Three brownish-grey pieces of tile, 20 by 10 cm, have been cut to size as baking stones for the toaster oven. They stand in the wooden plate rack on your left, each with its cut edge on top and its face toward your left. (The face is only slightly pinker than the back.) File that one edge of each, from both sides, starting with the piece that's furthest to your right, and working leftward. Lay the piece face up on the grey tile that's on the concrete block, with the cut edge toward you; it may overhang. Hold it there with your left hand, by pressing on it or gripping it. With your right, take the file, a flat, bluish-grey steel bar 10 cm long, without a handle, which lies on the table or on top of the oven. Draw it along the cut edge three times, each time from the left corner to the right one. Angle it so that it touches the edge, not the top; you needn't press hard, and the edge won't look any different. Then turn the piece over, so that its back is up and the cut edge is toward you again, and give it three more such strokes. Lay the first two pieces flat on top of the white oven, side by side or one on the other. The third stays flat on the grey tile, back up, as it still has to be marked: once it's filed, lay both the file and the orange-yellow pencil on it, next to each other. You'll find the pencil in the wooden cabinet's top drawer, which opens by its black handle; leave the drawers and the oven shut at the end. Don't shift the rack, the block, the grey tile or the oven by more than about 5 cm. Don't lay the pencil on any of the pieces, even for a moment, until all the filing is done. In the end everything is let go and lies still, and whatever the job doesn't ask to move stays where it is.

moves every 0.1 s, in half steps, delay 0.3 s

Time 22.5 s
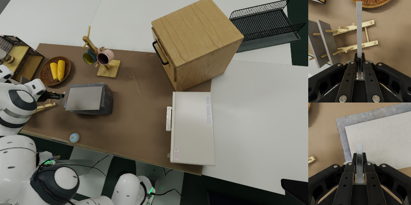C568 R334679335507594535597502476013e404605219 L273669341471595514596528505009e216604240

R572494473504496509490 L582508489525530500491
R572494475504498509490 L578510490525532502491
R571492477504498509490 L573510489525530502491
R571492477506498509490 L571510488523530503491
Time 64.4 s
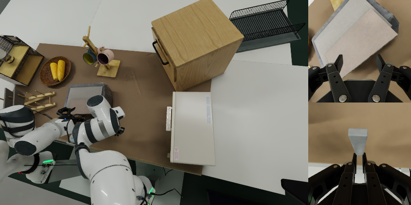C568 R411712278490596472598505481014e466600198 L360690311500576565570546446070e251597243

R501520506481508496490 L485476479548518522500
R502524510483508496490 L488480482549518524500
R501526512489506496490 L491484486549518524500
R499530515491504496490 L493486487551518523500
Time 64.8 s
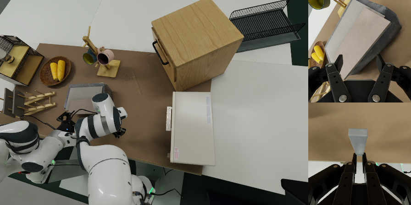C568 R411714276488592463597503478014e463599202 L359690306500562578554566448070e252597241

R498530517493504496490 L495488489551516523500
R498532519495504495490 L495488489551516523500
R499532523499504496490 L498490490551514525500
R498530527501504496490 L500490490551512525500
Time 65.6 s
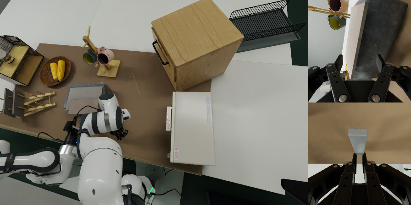C568 R412721273488588455597501476014e455597208 L356698303500527596516595474070e268600239

R496524528503506497490 L516470535532506507500
R498522525505504497490 L520460541522504499500
R498520525505504497490 L520450543517502492500
R495518524505504497490 L518446533514502489500
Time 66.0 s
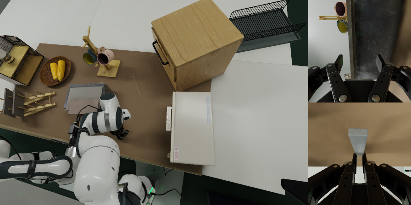C568 R412723273488588454597501476014e452597209 L355703304501509600498600491070e279603238

R495516524503504497490 L517446527511504487500
R495516522503504497490 L517450521510504489500
R497516523503506497490 L517454521510504489500
R497516523505506497490 L517456521508504490500
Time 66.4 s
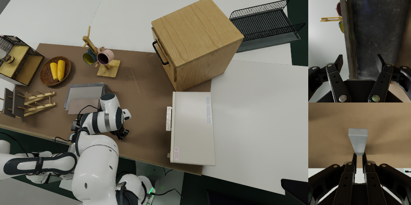C568 R412724274488588454597501476014e450597210 L355703310500505600495600495070e283605239

R498516525505506497490 L520458522508506490500
R498514519503504497490 L520460522508506490500
R498510517 L521462518506506488500
R498508517 L519462512506506488500
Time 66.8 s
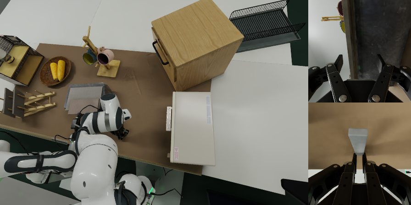C568 R412725274488588455597501476014e450597211 L355702313500503600496600497070e283605240

R498506517 L520462506506506488500
R498506517 L521462503506506488500
R499504515 L521462501506506488500
R500502510 L521462501506506488500
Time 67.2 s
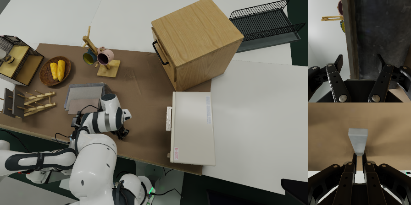C568 R412726275488588455597501475014e448597211 L355702315499503600496600497070e283605240

R501502506 L515466501504504491500
L506474499503504493500
L500480498503502495500
L495488497
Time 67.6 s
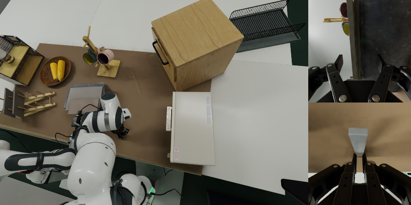C568 R411726276488589456597500474014e447597212 L357700315501502600497600498070e283605240

L493494496
L491500496
L491502496
L493500497
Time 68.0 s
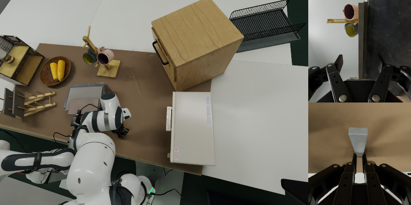C568 R411726277488589456597500474014e447597212 L359697316502501600500600499070e282604240

L496498499
L498496500
L498496500
hold
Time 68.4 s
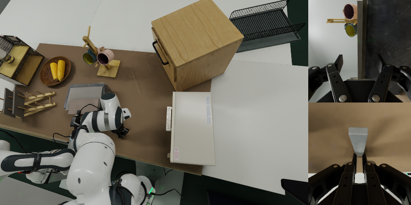C568 R411726277488589456597500474014e447597212 L358698315502501600500600499070e281604240

hold
hold
hold
R502502500500500500521 L500500500500500500460
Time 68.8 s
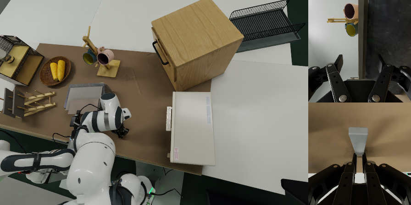C568 R411726277488589456597500474014e447597212 L357697315502500600500600500070e281604240

R502502500500500500521 L500500500500500500460
R502500500500500500521 L500500500500500500460
R500500498500500500512 L500500500500500500460
R495488497502498500500 L500500500500500500461
R495478497 L500498500500500500470
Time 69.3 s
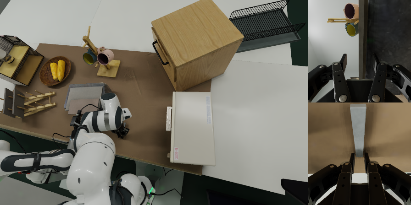C568 R412727277488589456597500474028e447597212 L357697315502500600500600500047e281604240

R495468497504498499500 L500498500500500500482
R493460497506500501500 L500498500500500500491
R493458496510504500500 L500470500500500500491
R494460493514504499500 L500440500500500500491
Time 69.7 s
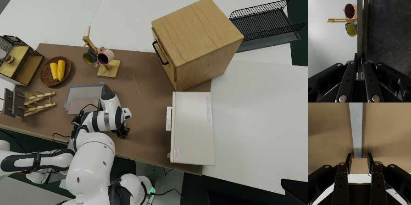C568 R412727277489589456597499475034e447597212 L357697315502500600500600500009e281604240

R496468491514506499500 L502412500500500510491
R493476489516506500500 L500392500499500523491
R493480489516506500500 L498382500499500531491
R493484489515504501500 L494408501500500527491
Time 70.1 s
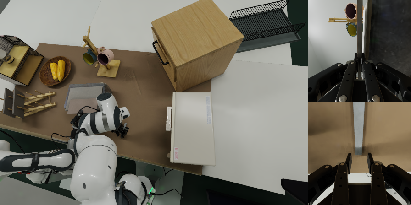C568 R412724278492591460597498477034e451597210 L358695315502500600501600500009e279603240

R496484491514504499500 L494412499499500529491
R496486493516506498500 L494414499499500533491
R497486495516506498500 L498408500498500537491
R496488493514506499500 L498424500499500529491
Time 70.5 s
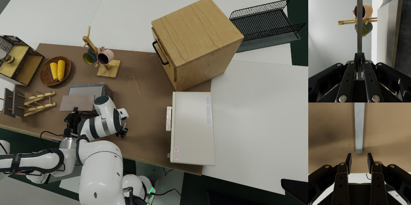C568 R412723278493594466597499476034e457598206 L358680315502499600490600501009e269600240

R498488492516506498500 L500450500498500562491
R499488494520504497500 L502474500500500597491
R499488494524504497500 L502492500500500623491
R499488494526506496500 L504500501499498638491
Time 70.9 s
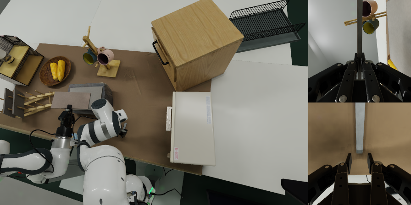C568 R412723278494596472597499476034e460598203 L357668315502499600475597501009e260598240

R498488492528506496500 L504500501500498642491
R498490492528506496500 L506498501501498644491
R499490494528506498500 L506496501501498646491
R499492494528506498500 L506496501501498648491
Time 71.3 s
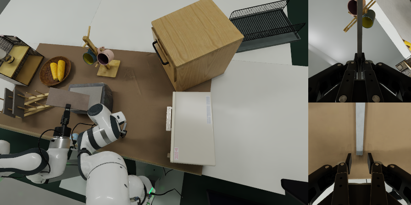C568 R412723278497598481597498477034e463599198 L357666315502499600425567502009e258598240

R501494496522506499500 L506496501501498648491
R501496494516506498500 L504496501501498648491
R501500498512506499500 L504494501501498648491
R502502500510506500500 L504494499501498648491
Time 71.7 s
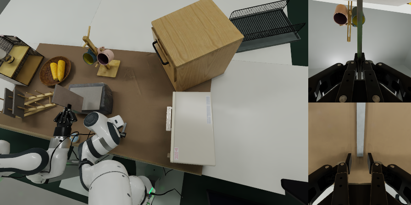C568 R411724278500600493597499476034e466600193 L357667315502499600400500502009e258598240

R504502501508504500500 L504494499503500647491
R504502501508504498500 L504492499503500647491
R505502503506506499500 L504522499502500616491
R505500503506506499500 L505550497501500586491
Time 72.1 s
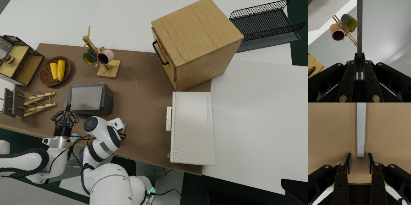C568 R411726277499600497597500476034e466600192 L357667315502500600426433501009e258598240

R507500504506506499500 L507560496501500557491
R507500504505506497500 L514578497501500547491
R507500504505506497500 L516586496502500543491
R508500506505506497500e508504498 L518580498503500538491
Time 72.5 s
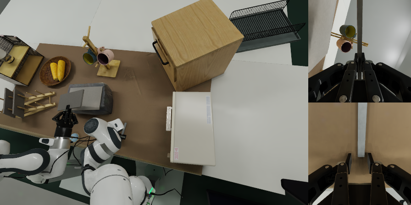C568 R411727276499600498597500476034e466600192 L356670315502500600472404501009e259598240

R508500506505506497500e508504498 L518574500503500530491
R505500505504506499500 L517562502503500520491
R501498504 L517550502501500514491
R499498502 L517540504502500510491
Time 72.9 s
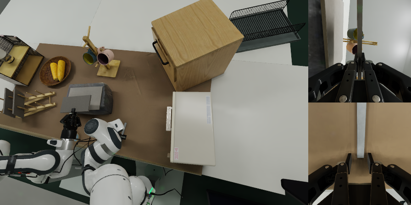C568 R411727276500600498597500476034e466600192 L356683314503500600491400501009e267599240

R497496503 L519532504501498506491
R497496503 L519526504
R497496503 L521522503
R498498500 L522520505
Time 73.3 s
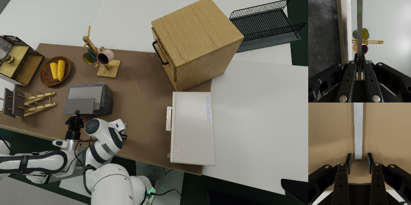C568 R412728277500600498597500475034e466600192 L355691313504500600498400501009e273601240

R498498500 L522520505
R498500500 L520520506
R498502499 L520518506
R500502498 L520514506
